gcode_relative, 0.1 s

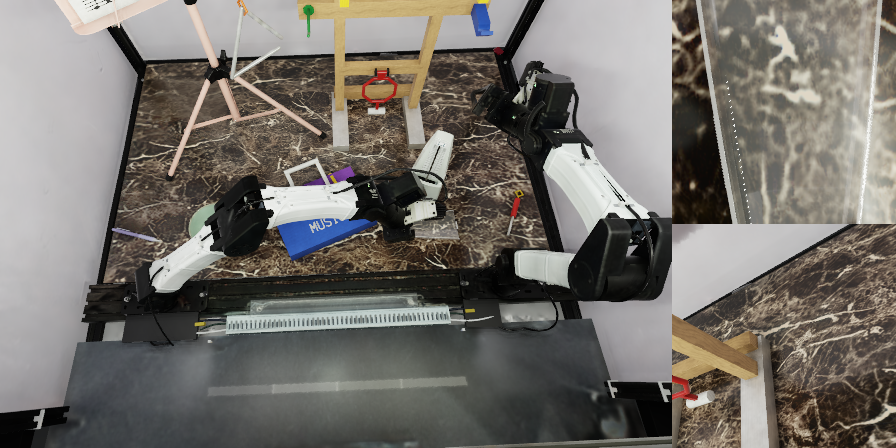R 379 -378 198, 84 15 -52, -15 -86 -49, 95. L 149 -193 15, 2 -52 -85, -100 -2 -1, 46. Camera -189 -3 878, 38 -1 -92, -4 -100 -1

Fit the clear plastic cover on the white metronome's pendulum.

T2 G91 G1 X0.0 Y0.0 Z0.0 A0.0 B0.0 C0.0 S0.0
